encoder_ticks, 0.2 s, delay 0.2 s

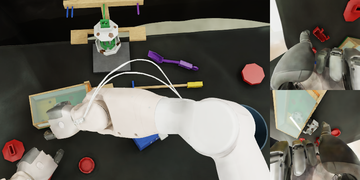R joints 97 7 -41 68 -119 -14 12, 409 192 82, 32 12 -94, 1 -99 -13, 88, tips -61 -48 200, -60 -156 199, -22 -78 97, -3 -80 91, 16 -86 80. L joints 88 -85 -38 127 -137 9 -15, 286 270 57, 11 23 -97, 89 -46 -1, 94, tips -58 47 197, -60 159 196, -25 79 98, -3 80 93, 15 86 83. Camera 169 10 1055, 32 -4 -95, -12 -99 0
3147,2124,1586,2820,698,1890,2180,88,-61,-48,200,-60,-156,199,-22,-78,97,-3,-80,91,16,-86,80,3054,1082,1620,3495,484,2151,1874,94,-58,47,197,-60,159,196,-25,79,98,-3,80,93,15,86,83

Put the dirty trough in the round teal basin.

3060,2126,1621,2748,618,1884,2197,80,-59,-52,201,-58,-150,200,-22,-78,97,-3,-80,91,16,-86,80,3054,1082,1620,3495,484,2151,1874,93,-58,47,197,-60,159,196,-25,79,98,-3,80,93,15,86,83
